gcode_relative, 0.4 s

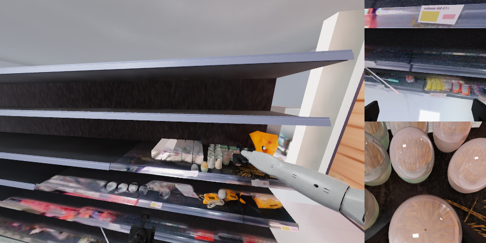R 835 -375 51, 71 -19 -68, -25 -97 1, 52. L 597 285 -248, 77 9 -63, -1 -99 -16, 90. Base. Camera 138 60 526, 97 0 -23, 0 -100 0

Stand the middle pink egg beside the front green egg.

T1 G91 G1 X-5.7 Y5.9 Z4.1 A0.0 B-0.1 C-0.4 S47.2
T2 G91 G1 X0.0 Y0.0 Z0.0 A0.0 B0.0 C0.0 S89.4
